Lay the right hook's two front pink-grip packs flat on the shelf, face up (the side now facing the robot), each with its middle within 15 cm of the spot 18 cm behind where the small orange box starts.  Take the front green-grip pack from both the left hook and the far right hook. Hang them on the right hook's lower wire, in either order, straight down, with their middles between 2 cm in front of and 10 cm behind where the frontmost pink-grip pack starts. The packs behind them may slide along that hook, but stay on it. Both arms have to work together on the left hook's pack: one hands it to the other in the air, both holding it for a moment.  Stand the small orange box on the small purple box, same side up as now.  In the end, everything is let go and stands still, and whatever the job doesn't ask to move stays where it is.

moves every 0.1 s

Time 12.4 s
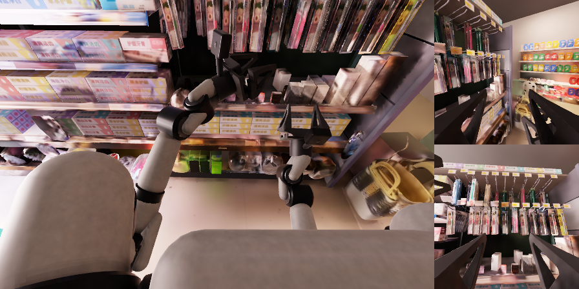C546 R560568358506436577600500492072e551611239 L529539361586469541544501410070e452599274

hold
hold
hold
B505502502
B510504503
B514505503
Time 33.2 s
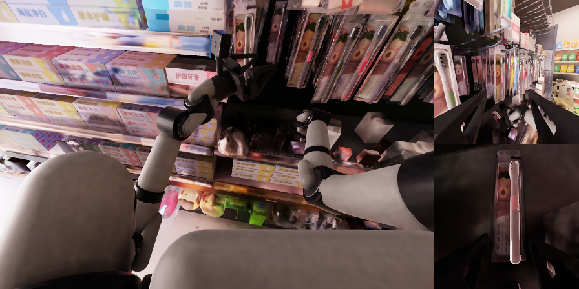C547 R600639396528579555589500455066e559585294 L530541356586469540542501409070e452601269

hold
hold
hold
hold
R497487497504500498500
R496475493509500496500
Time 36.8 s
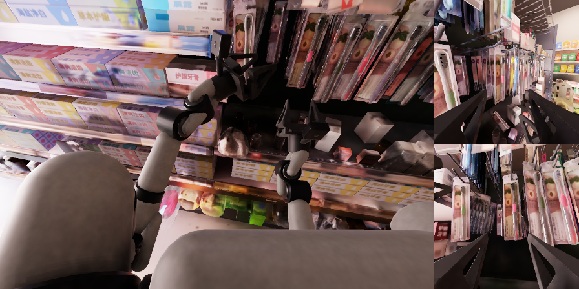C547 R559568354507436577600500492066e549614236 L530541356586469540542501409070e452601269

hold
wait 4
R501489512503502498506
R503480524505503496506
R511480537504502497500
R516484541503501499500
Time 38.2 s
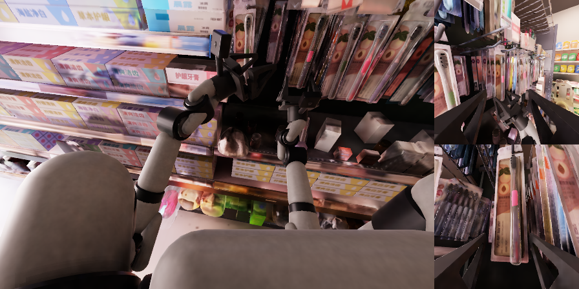C547 R565562382505433574599495489071e553608264 L530541356586469540542501409070e452601269

R502496511
R503497505501501501467
R503500503500501501467
R502499501500500501479
R503498501500500501485
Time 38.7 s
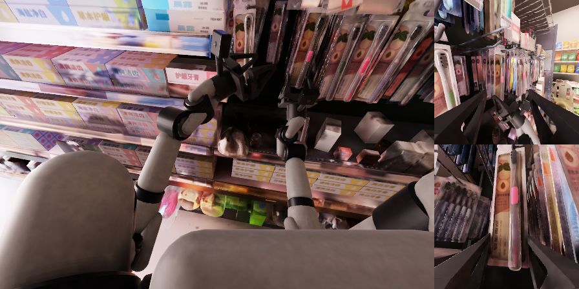C547 R565562384505433574599495489054e553607267 L530541356586469540542501409070e452601269

R502499501500500501486
R502499501500501501486e495499501
R501498499
R500498496
R500499495
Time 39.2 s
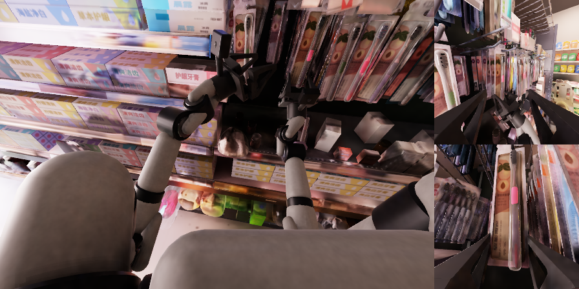C547 R566561383505432573599496489054e552607267 L530541356586469540542501409070e452601269

R500498495
R500498497
R501498498
hold
hold
R499499495
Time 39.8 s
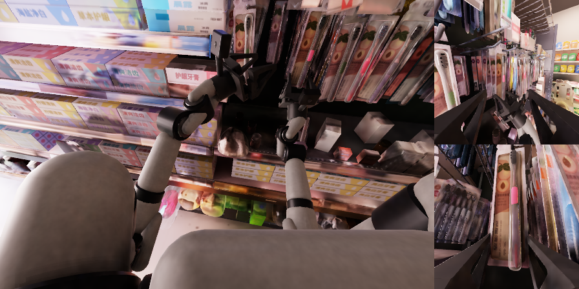C547 R566561382506432573599496489054e551608265 L530541356586469540542501409070e452601269

R498499492
R497500484
R497499479
R496498476
R497497477
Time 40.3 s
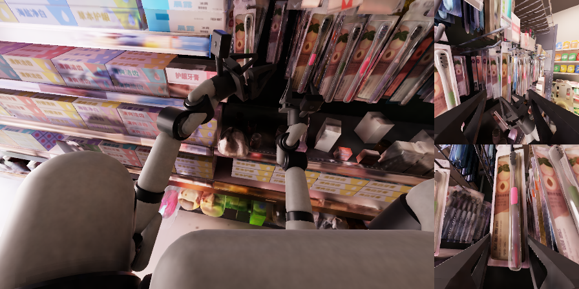C547 R564561374506433574599497489054e550611257 L530541356586469540542501409070e452601269

R497497479
R497496479
R499497488e504502489 Le500499500
R499499488
R498499485
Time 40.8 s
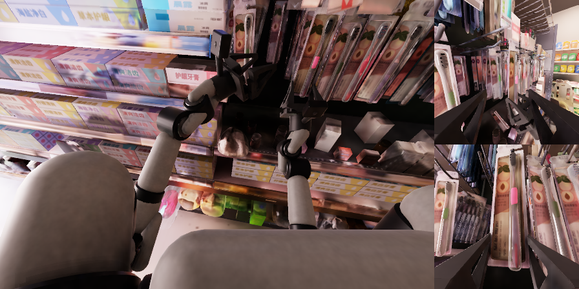C547 R562560366506432573599496489054e550612251 L530541356586469540542501409070e452601269

R498499487
R500498495
hold
hold
hold
R500506499e501506500 L500507500e500506500
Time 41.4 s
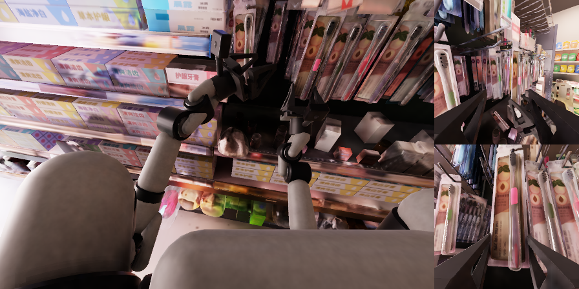C547 R562560364506432573599497488054e550613248 L530541356586468540542501409070e452602269

R500512499e501513500 L500514500e500513500
R500519500e501519500 L500520500e500519500
R500522500e500522500 L500522500e500522500
R500522500e500522500 L500523500e500522500
R500522500e500522500 L500523500e500522500
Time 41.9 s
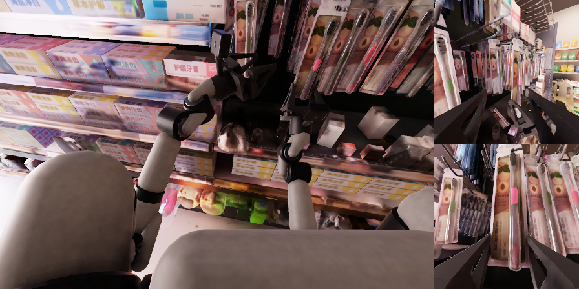C546 R562558369505432573599497490054e552610252 L531538360585468541544501410070e454599272

R500522500e500522500 L500522500e500522500
R500522500e500522500 L500522500e500522500
R500522500e500522500 L500522500e500522500
R500522500e500522500 L500522500e500521500
R500522500e500522500 L500522500e500521500
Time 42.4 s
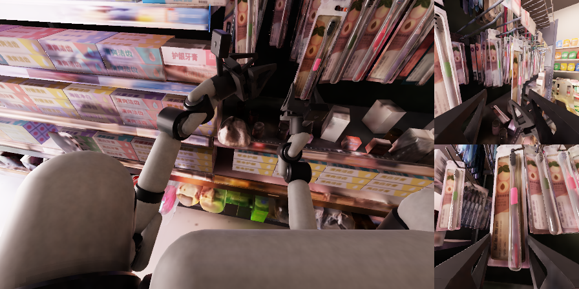C546 R559558368506432573599497489054e548611252 L527539360586468541543501410070e450599272

R500522500e500522500 L500522500e500522500
R500516500e500516500 L500516500e500516500
R500510500e500510500 L500510500e500510500
R500505500e500505500 L500506500e500505500
R500505500e500505500 L500505501e500505500
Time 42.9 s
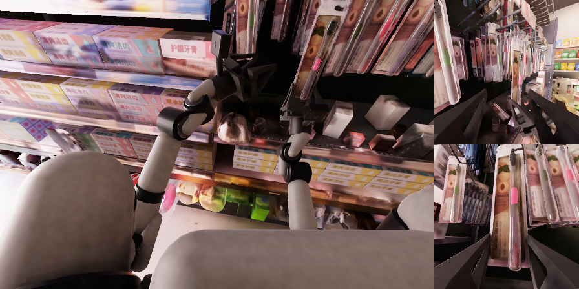C546 R561558367505432573599497490054e550611251 L529539358585468541544501410070e452599271

R500505500e500505501 L500505500e499505501
R500505501e500506501 L500505500e499505501
R500506500e500506501 L500505500e499506501
R500505500e500505500 L500504500e500504500
R500505500e500505500 L500503500e500504501
R500505501e500506501 L500503500e499505501
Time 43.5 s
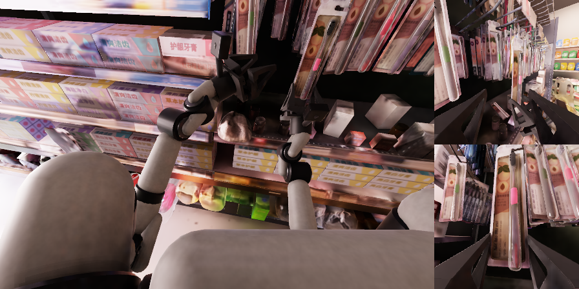C546 R561558367505432573599497490054e550611251 L529540359585468541544500410070e452599270

R500505501e500507501 L500504500e499506501
R500506500e500506500 L500505500e500506501
R500505500e500505500 L500504500e500504500
R500505500e500505500 L499504500e500504501
R500505500e500505500 L500503500e499505501
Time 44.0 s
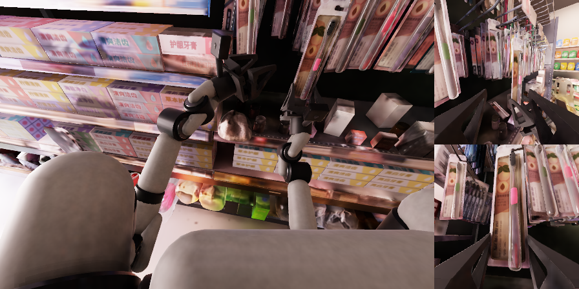C546 R559561367505432573600497491054e550614251 L528543358585468542544500410070e451602269

R500505501e500506501 L500504500e499506501
R500505500e500505501 L500504500e499505501
R500503500e500503500 Le500503501
R500502500e500502500 Le500502501
Re500502500 Le500501501
Re500502500 Le500501501
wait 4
R504518488498494501490
R507535475495489501490
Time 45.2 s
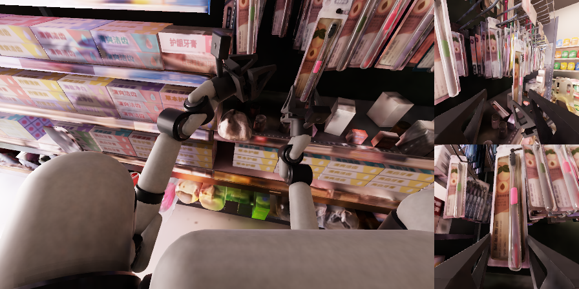C546 R560564365502433575600499496054e551614247 L528543358585468542544500410070e451602269

R510548466492488500490
R509549465492489501490
R513546465492493501490
R518548465491496501490
R523549465489500501490
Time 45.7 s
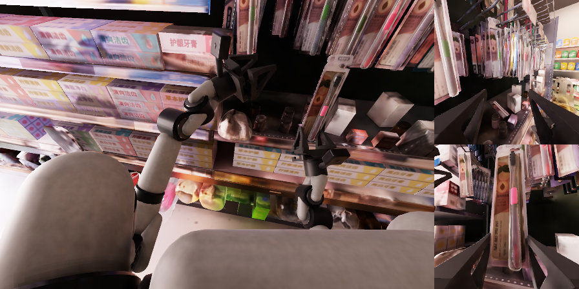C546 R569589349495446584600502507054e559613225 L528543358585468542544500410070e451602269

R525550466488502501490
R531541473487503501490e514489467
R535533479486503500490e519489473
R543518491483503500490
R547508499482503501490
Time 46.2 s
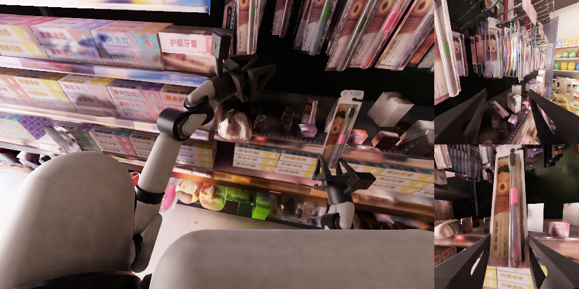C546 R588606339501470595600504500054e566608212 L528543358585468542544500410070e451602269

R553495508481504501490
R555487515480503501490
R558480519480503500490
R557477522481502500490
R556478524480502500490
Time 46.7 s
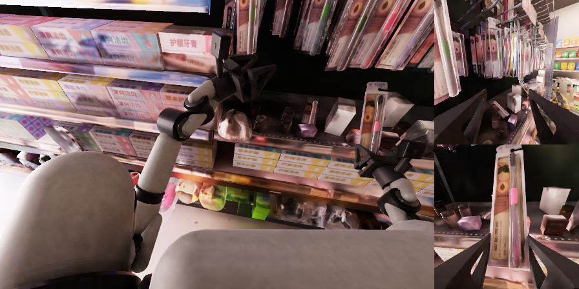C546 R618600346508508599600504492054e581604218 L528543358585468542544500410070e451602269

R556479525480502500490
R549485534480503501490
R541487543481503501490
R530491552482502501490
R525494555482503500490
